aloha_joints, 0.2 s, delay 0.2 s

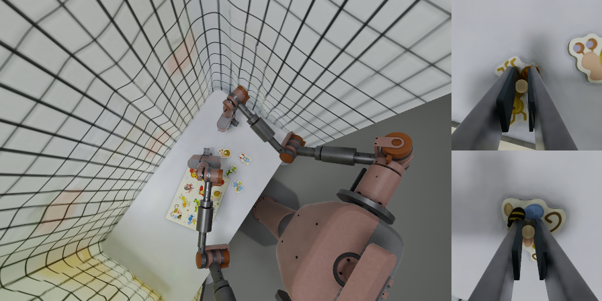R joints 142 -107 -68 -60 -29 105 165, 560 -262 20, 1 -1 -100, -8 100 -1, 11. L joints -131 -108 151 -60 -27 75 -2, 545 -62 21, 17 -30 -94, -86 -50 0, 10. Camera 398 -6 1213, 7 -11 -99, -83 -57 0
[-2.292, -1.882, 2.635, -1.054, -0.479, 1.317, -0.027, 0.13, 2.474, -1.862, -1.180, -1.041, -0.507, 1.834, 2.888, 0.14]

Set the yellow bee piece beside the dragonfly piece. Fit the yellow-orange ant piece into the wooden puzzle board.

[-2.337, -1.815, 2.609, -1.140, -0.609, 1.393, 0.187, 0.03, 2.435, -1.891, -1.295, -1.137, -0.447, 1.932, 2.848, 0.00]
